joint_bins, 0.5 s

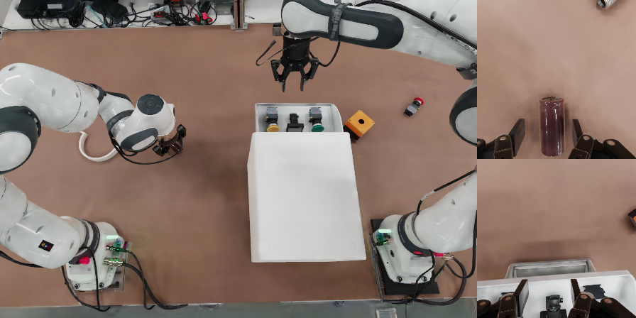R joints 16 20 23 -91 3 93 39, 433 -157 280, -35 -5 -93, -1 -100 5, 50. L joints -27 13 -8 -150 22 164 -100, 351 274 23, 7 6 -100, 70 -71 1, 55. Camera -95 12 1038, 36 1 -93, -2 -100 -2

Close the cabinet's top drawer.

127 186 128 183 139 79 128 151 128 128 128 128 128 128 128 164
